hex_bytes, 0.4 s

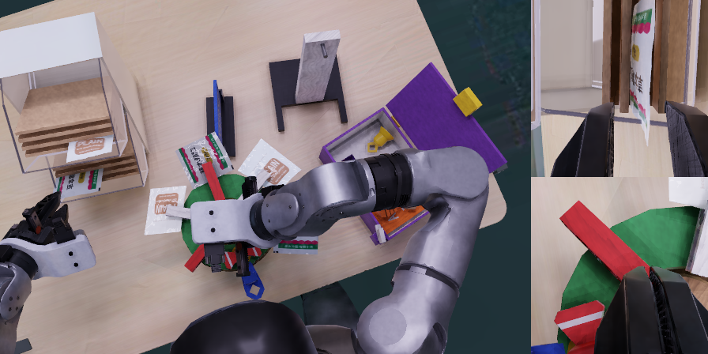R -67 819 86, -63 77 -8, -11 1 99, 0. L -280 846 131, 20 61 77, 15 75 -64, 20. Camera 968, 0 98 20, 100 0 0

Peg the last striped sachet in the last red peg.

800800800800800800FFF81E83A9108058027FED77
